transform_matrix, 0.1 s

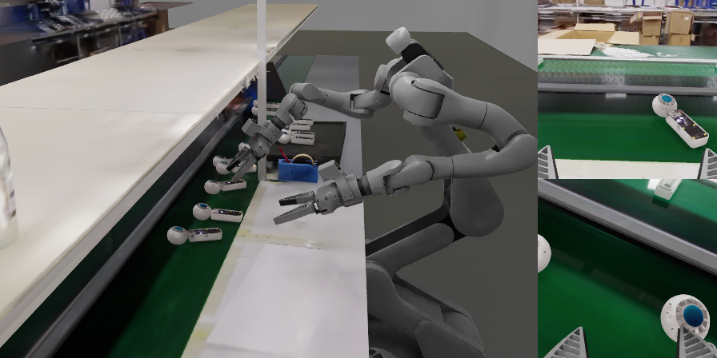R 575 -225 109, 65 19 -74, 43 -89 15, 74. L 343 262 172, 93 0 -36, 0 -100 1, 119. Camera 175 1777 828, 12 -93 -34, -99 -13 0
right matrix: 0.624 0.432 0.651 0.575 0.417 -0.889 0.189 -0.225 0.660 0.154 -0.735 0.109; gripper: 0.074
left matrix: 0.359 -0.001 0.933 0.343 0.005 -1.000 -0.003 0.262 0.933 0.006 -0.359 0.172; gripper: 0.119

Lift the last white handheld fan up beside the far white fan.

right matrix: 0.631 0.427 0.647 0.578 0.429 -0.888 0.167 -0.292 0.646 0.172 -0.744 0.096; gripper: 0.075
